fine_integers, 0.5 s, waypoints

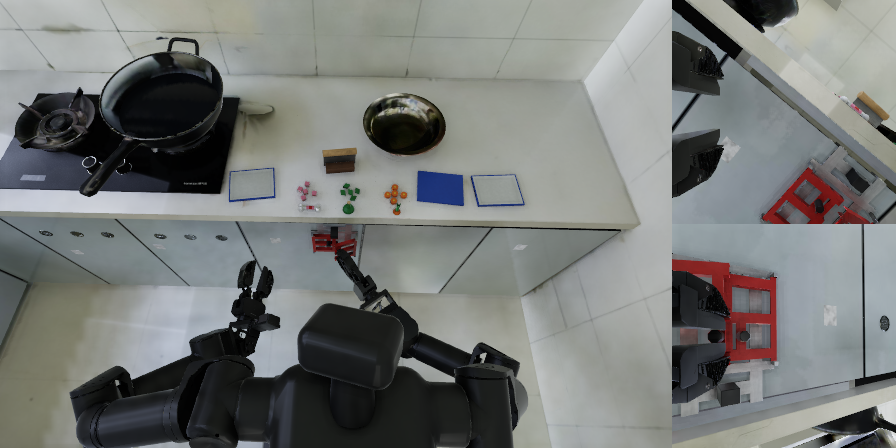R 462 25 -162, 81 59 0, 0 -1 100, 14. L 395 275 -110, 99 -9 -5, -10 -63 -77, 36. Camera -13 26 961, 47 1 -88, 3 -100 0
46238,2532,-16190,8444,16527,16632,1407,39473,27501,-11049,-17367,9141,-17227,3636

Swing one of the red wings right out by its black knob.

44620,606,-16195,5225,19201,19181,0,39441,27509,-11100,-17337,9020,-17366,3566
